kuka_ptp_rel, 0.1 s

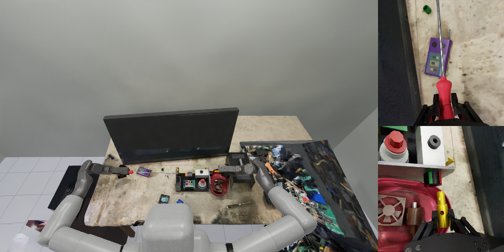R joints 107 69 -125 -88 36 -9 43, 493 -277 104, 37 56 -74, 90 -2 43, 18. L joints -76 74 82 -78 -22 -11 -62, 501 362 92, 34 -49 -80, -91 3 -41, 21. Camera -82 -40 1149, 70 -2 -72, -2 -100 1

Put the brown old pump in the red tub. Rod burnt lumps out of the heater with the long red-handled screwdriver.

R: PTP_REL {A1 -0.14, A2 -0.06, A3 -0.07, A4 -0.01, A5 -0.04, A6 -0.02, A7 -0.12}
R: GRIP(0.0)
L: GRIP(0.0)
